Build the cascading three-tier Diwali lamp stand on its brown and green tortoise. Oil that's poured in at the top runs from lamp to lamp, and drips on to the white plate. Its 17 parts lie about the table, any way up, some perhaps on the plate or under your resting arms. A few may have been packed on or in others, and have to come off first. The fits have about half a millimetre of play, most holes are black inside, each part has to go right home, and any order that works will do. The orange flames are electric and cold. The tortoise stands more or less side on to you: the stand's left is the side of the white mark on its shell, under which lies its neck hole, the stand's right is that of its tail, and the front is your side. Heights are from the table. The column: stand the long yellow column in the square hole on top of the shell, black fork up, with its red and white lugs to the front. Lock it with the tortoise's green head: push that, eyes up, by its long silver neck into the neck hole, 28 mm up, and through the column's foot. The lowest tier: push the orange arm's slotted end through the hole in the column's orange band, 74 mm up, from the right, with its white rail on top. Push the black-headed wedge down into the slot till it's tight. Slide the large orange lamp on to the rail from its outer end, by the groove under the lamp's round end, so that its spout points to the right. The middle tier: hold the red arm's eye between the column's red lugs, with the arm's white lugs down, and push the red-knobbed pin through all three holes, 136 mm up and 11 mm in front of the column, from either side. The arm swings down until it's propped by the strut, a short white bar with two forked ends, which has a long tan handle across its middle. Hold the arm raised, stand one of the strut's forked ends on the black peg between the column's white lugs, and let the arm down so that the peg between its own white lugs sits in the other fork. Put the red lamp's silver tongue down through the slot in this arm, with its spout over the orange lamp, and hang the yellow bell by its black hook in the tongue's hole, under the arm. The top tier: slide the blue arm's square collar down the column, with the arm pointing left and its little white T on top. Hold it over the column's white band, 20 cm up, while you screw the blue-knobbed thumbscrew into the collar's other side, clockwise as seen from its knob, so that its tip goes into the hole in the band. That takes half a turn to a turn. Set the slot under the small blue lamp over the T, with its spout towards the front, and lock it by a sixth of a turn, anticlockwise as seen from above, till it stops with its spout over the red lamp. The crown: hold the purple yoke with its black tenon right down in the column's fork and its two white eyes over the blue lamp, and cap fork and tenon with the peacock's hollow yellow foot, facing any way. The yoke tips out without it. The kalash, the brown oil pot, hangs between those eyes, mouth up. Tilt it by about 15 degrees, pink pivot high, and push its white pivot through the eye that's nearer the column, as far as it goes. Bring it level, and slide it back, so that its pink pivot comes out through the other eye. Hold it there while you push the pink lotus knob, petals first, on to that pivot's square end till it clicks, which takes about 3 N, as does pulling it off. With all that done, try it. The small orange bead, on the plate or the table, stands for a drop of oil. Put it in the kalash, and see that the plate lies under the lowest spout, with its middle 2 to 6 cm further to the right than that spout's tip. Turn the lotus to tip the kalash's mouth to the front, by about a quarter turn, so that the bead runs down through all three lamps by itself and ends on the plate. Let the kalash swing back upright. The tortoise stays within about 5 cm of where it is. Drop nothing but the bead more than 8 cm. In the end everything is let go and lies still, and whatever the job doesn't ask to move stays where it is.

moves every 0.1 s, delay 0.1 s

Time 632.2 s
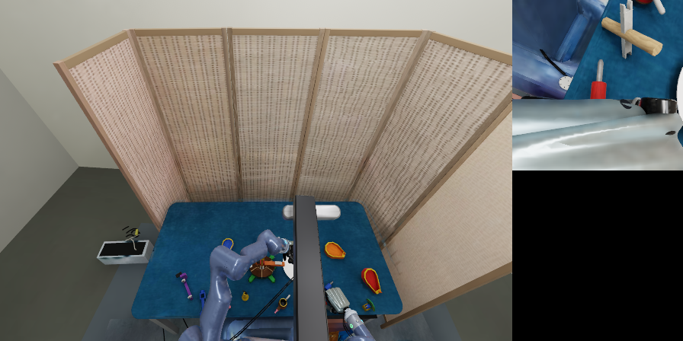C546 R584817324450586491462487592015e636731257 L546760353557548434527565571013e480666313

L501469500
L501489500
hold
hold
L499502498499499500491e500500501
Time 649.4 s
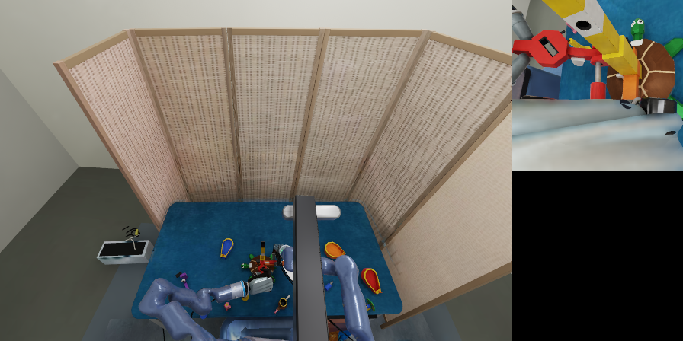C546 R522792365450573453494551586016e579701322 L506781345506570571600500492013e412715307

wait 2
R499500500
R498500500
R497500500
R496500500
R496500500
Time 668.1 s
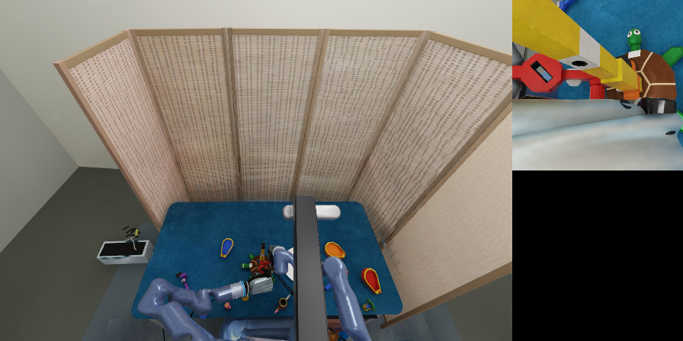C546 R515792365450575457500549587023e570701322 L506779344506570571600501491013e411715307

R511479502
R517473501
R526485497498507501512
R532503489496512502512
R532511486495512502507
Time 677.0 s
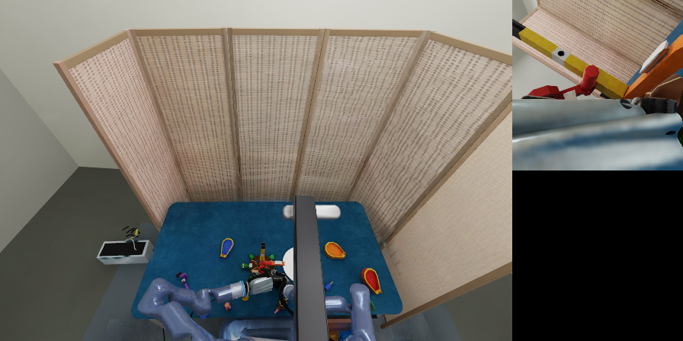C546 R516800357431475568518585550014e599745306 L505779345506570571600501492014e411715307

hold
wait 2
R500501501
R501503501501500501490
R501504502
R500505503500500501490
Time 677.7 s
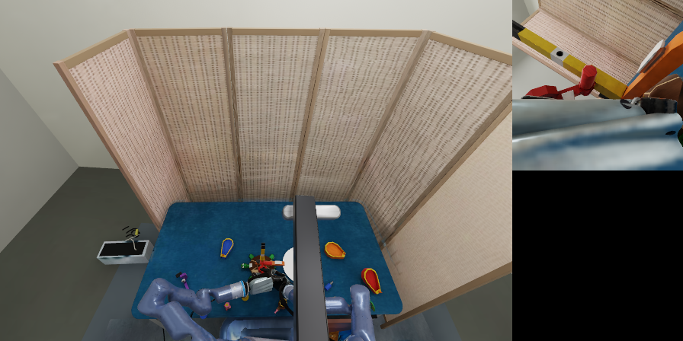C546 R516801357431474568518585550014e600746306 L505779345506570571600501492014e411715307

R500504503
R500503502
R499503502
R499503502
R499503502
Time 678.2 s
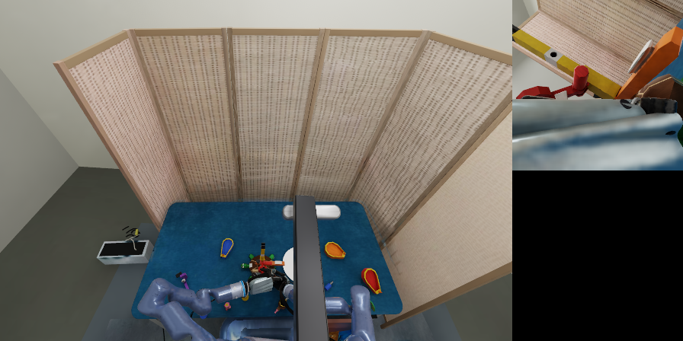C546 R516803358432474568517585550014e600746305 L505779345506570571600501492014e411715307

R499502501
R500502501e499496504
R500503502e499495504
R499503503
R499503503
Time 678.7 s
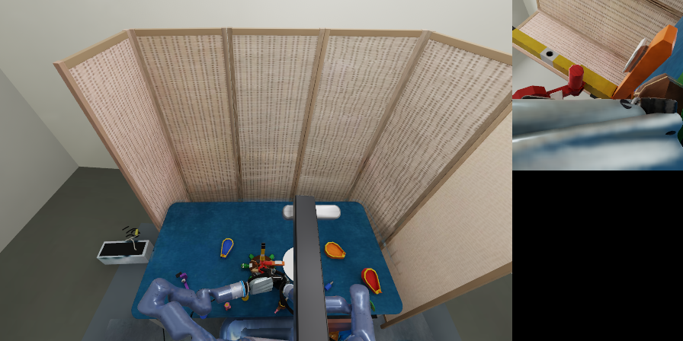C546 R516804359432474568517585550014e599746306 L505779345506570571600501492014e411715307

R499502502
R499502502
hold
hold
R500500500
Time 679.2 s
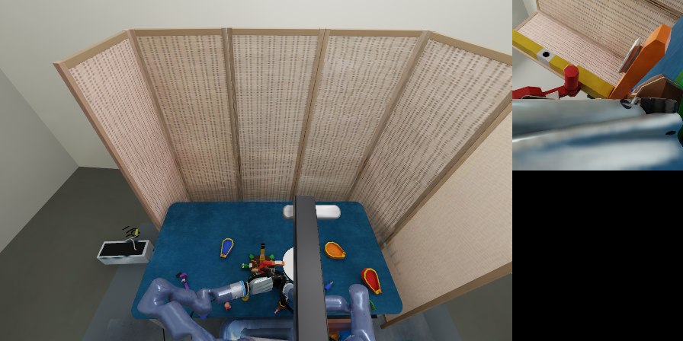C546 R516805360432474568517585550014e599745306 L505779345506570571600501492014e411715307

hold
R500499500
R500499500
R500499500498500500490
R500499501496500500490
R500498501495500500490
R500498501495500500490
R500499501495500501490
R500499501495500501490
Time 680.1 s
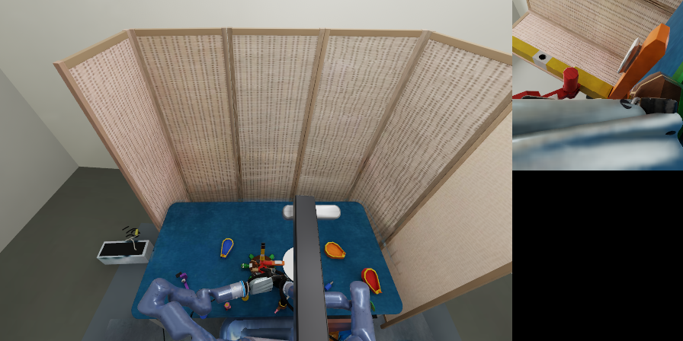C546 R516805360432478570517588544014e599742308 L505779345506570571600501492014e411715307

R500499502495500500490
R500499502495500500490
R500498502495500500490
R500498501495500500490
R500499502495500500490
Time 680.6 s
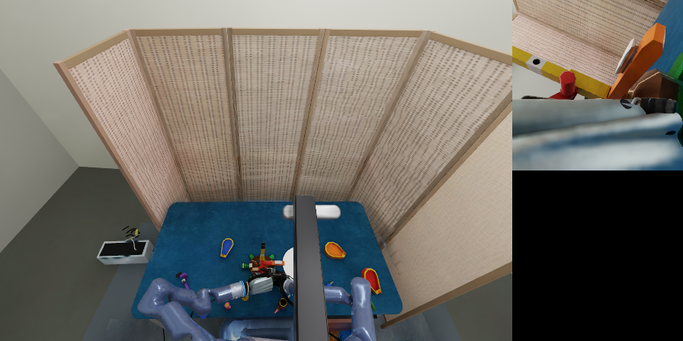C546 R516804361431484571517592537014e599738311 L505779345506570571600501492014e411715307

R500499502495500501490
R500499501497501501490
hold
hold
hold
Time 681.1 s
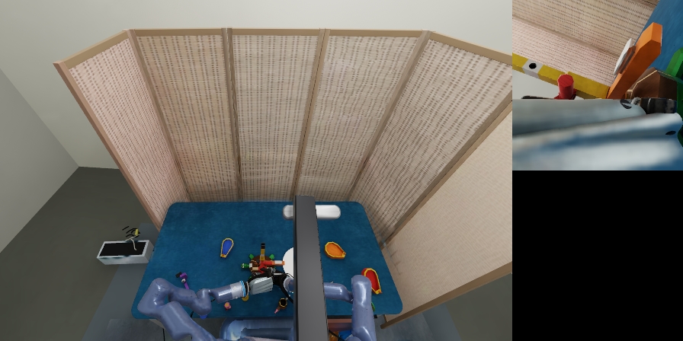C546 R516804361432487572516593532014e599736312 L505779345506570571600501492014e411715307

R500499500499499499490
hold
hold
R500501500500499499490
hold
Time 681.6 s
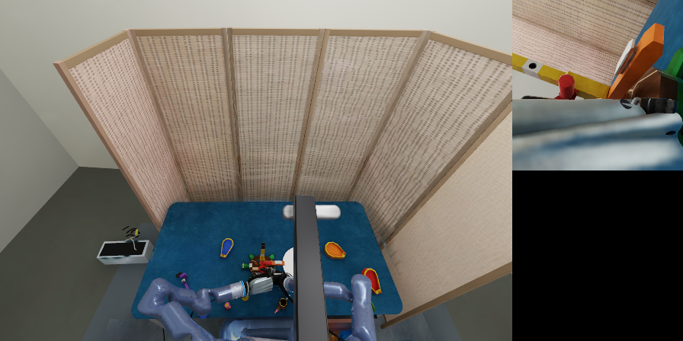C546 R516804361431488572517593531014e599735313 L505779345506570571600501492014e411715307

hold
hold
hold
hold
L500502499502500500490
L500503498504500500490
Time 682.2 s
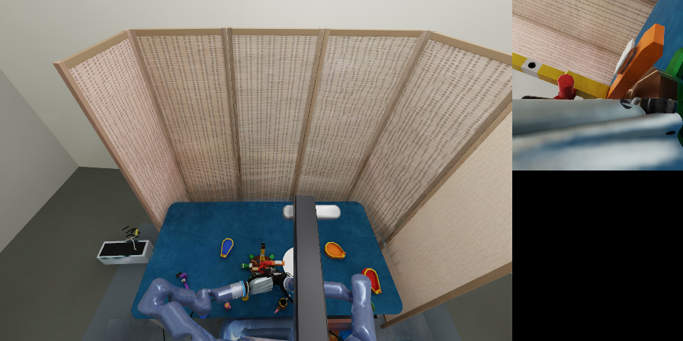C546 R516804361431489571517593531014e599735313 L506779345506570572600501492014e411715307

L500504498505500500490
L500504498505500500490
L499504498505500500490
L499504498504499499490
L500504498504499499490
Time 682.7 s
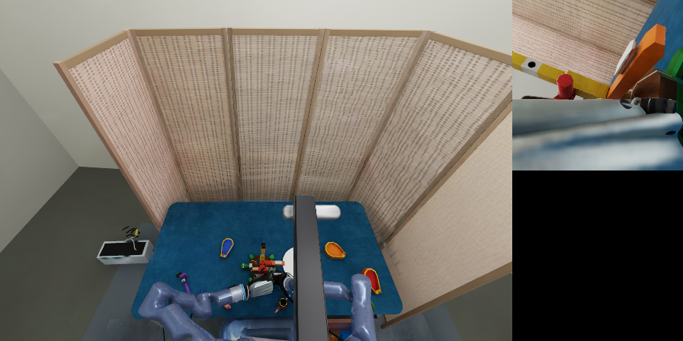C546 R516804362431489571517593532014e599735313 L506781344506563577600502491014e411719305

L500504498505500500490
L500504498505500500490
L500504498505500500490
L500504498505500500490
L499504498505500500490
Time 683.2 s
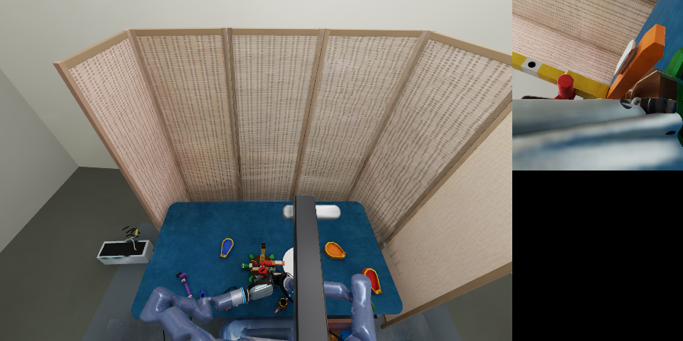C546 R516804361431489571517593531014e599735313 L506783343505556583600503492014e411724302

L499504498505500499490
L500504498505500499490
L500504498505499500490
L500504498504499500490
L500504499504500500490
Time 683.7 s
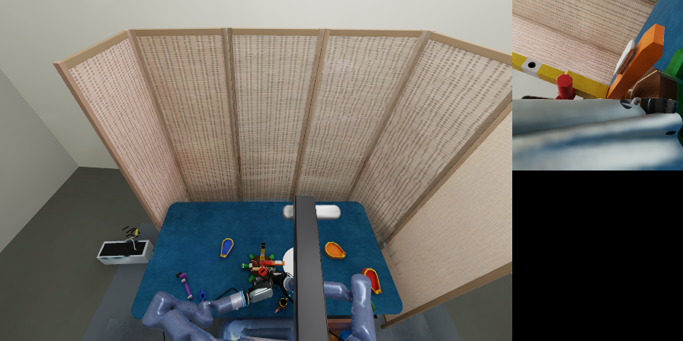C546 R516804361431489571517593531014e599735313 L506785342505548587600503492014e412729300

L500504499505500500490
L500505498505500500490
L500505498505500499490
L500504499505500499490
L500504499505500500490
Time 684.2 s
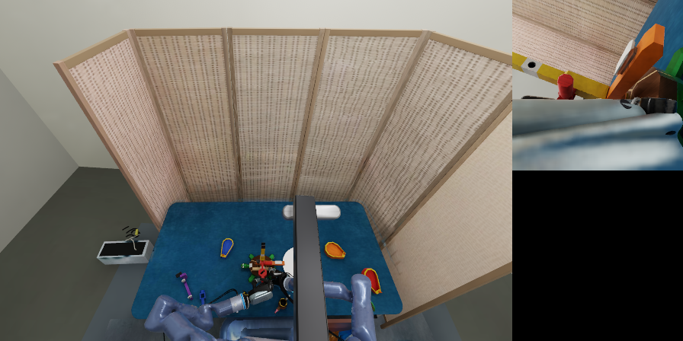C546 R516804361431489571517593531014e599735313 L506787341506541591600504492014e413734298

L500504499505500500490
L500504498505500500490
L500504498505500500490
L500505499505500500490
L500505499505500500490
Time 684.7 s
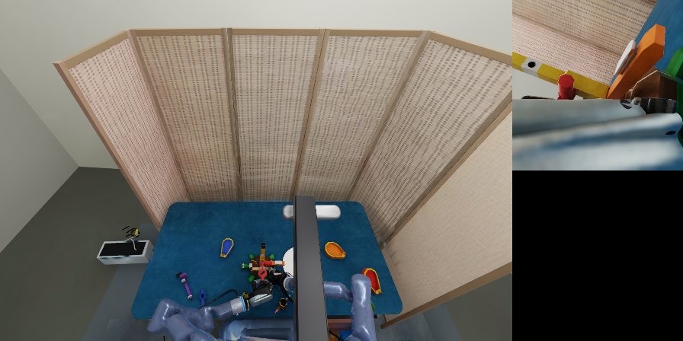C546 R516804361431489571517593531014e599735313 L506789341506532594600505492014e415738296

L500504499505500500490
L500504499505500499490
L500504499505500499490
L500503499
hold
